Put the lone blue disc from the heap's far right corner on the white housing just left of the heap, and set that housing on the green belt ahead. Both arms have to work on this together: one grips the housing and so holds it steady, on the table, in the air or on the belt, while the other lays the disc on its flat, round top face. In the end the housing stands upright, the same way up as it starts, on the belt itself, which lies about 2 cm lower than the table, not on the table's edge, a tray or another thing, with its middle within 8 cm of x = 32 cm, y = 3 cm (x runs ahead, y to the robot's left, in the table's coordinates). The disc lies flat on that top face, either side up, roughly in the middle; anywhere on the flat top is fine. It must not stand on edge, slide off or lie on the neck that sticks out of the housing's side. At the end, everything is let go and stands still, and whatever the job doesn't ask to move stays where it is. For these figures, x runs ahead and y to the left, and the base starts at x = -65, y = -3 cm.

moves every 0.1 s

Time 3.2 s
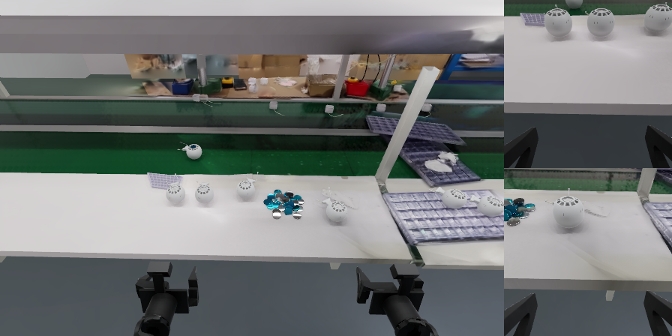C542 R580651325501533594600498499089e573643165 L454653326500536593600502500089e459643167 E500542

B505500503
B510500501
B515500500
B518500500
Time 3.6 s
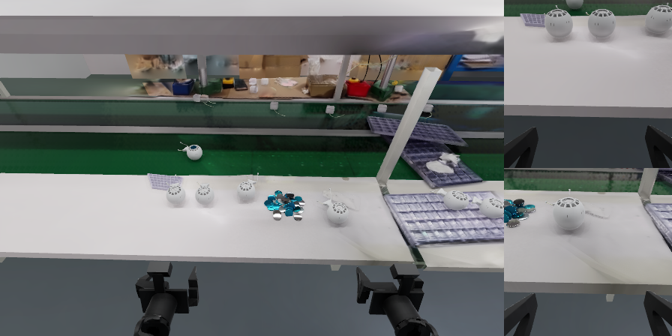C541 R579651328501533594600498500089e573643168 L453653328499536593600502500089e460643169 E500542

B519500500
B519500500
B519500500
B519500500
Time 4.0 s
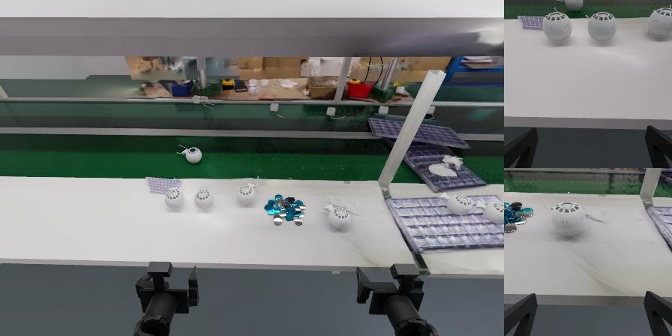C542 R579654325502533594600498499089e572646166 L453656327500536593600502499089e458646168 E500542

B519500500
B520500500
B520500500
B520500500
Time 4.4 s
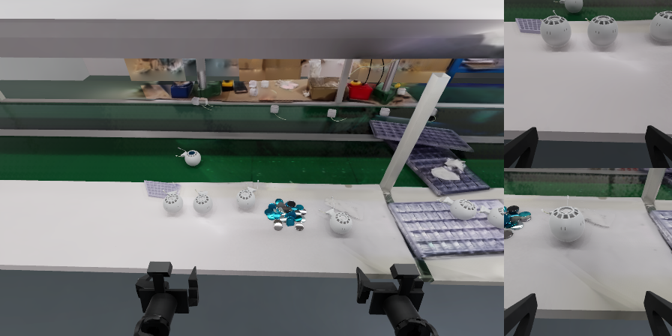C542 R581649321502533594600498498089e572641161 L455651323501536593600502499089e459641164 E500542

B520500500
B519500500
B519500500
B519500500
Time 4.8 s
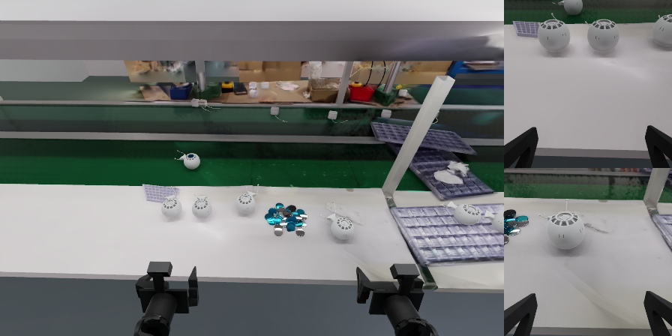C541 R580653326501533594600498499089e573645166 L454655327500536593600502500089e459645168 E500542

B519500500
B519500500
B519500500
B519500500
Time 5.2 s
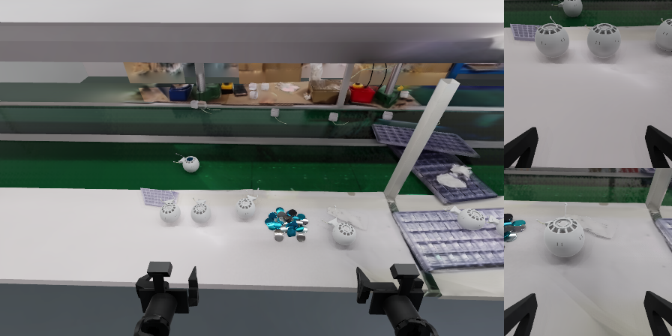C542 R576651326500533594600498500089e571643167 L450653327499536593600502501089e457643167 E500542

B520500500
B520500500
B520500500
B520500500
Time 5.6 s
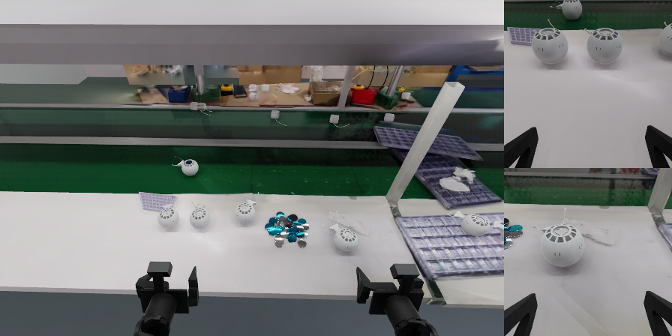C541 R577651326502533594600498499089e569643167 L451653328500536593600502499089e456644168 E500542

B519500500
B519500500
B519500501
B519500500
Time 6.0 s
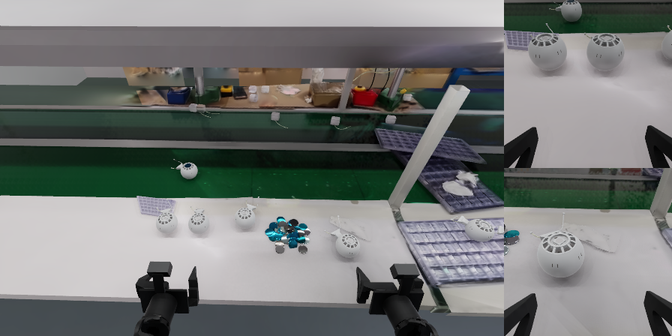C542 R577649326501533594600498500089e571642167 L451652327499536593600502500089e457642168 E500542

B519500500
B514500500
B510500500
B505500500
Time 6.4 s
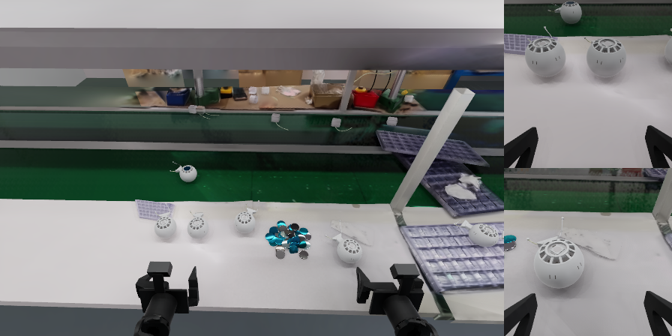C542 R577653324502533594600498499089e569645164 L451655326500536593600502499089e456645166 E500542

hold
hold
hold
R499492501497495500460 L503497502500500500495
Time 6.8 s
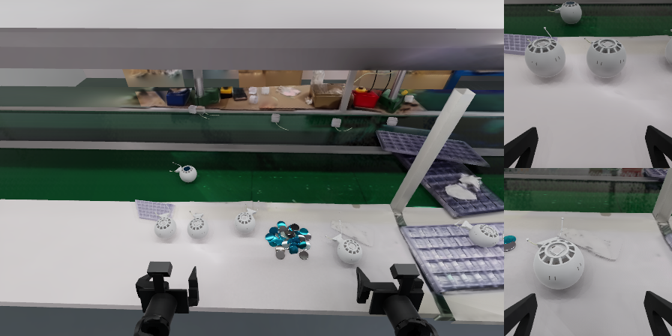C542 R577653323501534594600499500082e571645165 L451655326500536593600502499088e456645166 E500542

R497483502494490501460 L506495503500500500495
R495475508492486500460 L510491506
R495471514492485498474 L514488509
R488475520492484498490 L517485512
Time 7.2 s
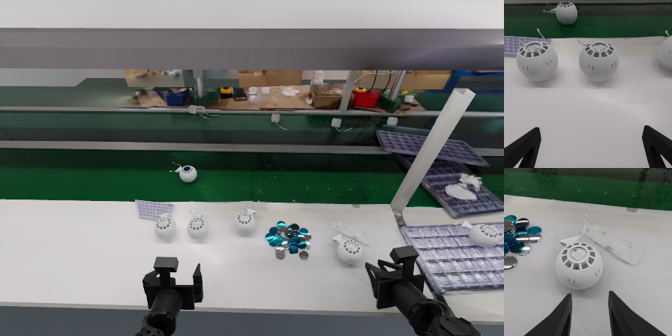C542 R574648325485545588599501516030e581647171 L454654327500537593600502499084e457646168 E500542

R485478523493484498500 L518485514501501500500e499506516
R483482527493484497500 L519487514501502500500e496506516
R479486530492483497500e554497564 L519487514
R489492522495490497500e544493544 L510492509
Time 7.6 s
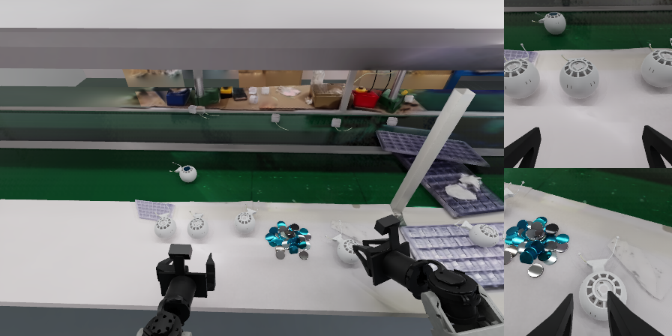C542 R566641335466555576592503539028e600648192 L463649332502536593600502497084e457649174 E500542

R488493523495490496500e573475551 L512494509501502500500
R483496526494488496500 L515495510
R482499524493487496500e583457565 L514497509500502500500
R482498533492484494500e581449581 L515495511501502499500e496504513
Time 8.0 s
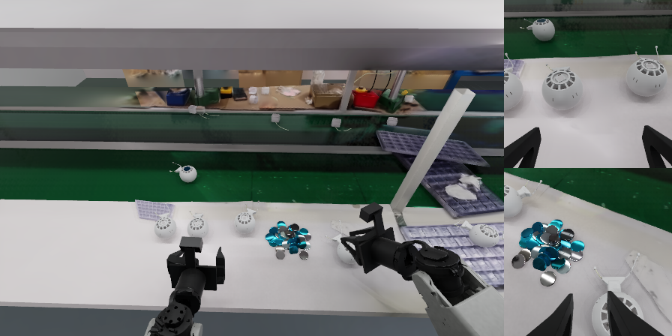C542 R559641340458559569587504549028e618642206 L468647336504535594600501495084e458650178 E500542

R481496540491481492500e576440595 L518496512500503499500e496504515
R482497542490478491500e570432601 L521498514500504500500
R482497543489475490500e562427605 L521497515501503500500
R485499542488472489500e556421607 L521499515501503500500
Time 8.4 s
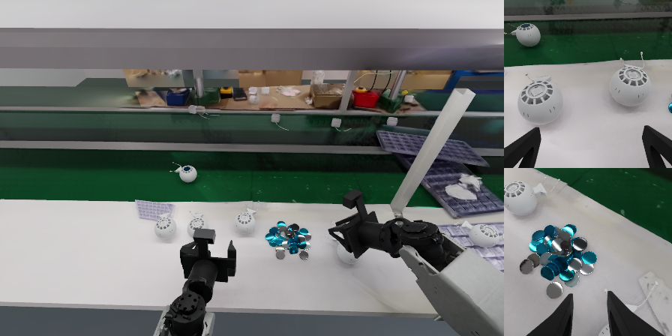C542 R552641346451564559579504561028e630633223 L476647341509535593600501490084e458652184 E500542

R487499543487470488500e550415609 L521500515501503500500
R492500543487467486500e545410609 L520500517501503500500
R495501543487465485500e539405610 L520500517500503500500
R499501543488462483500e534402610 L518501518500503499500e498504522
